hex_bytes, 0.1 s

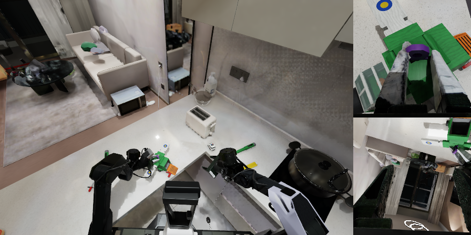R 159 720 372, -43 67 61, -68 21 -71, 65. L -133 868 479, 69 46 56, 60 8 -80, 26. Camera 966, 0 72 70, 100 0 0

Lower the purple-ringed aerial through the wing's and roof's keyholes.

8008008008008008005A78017F18026D881B8ACDAD
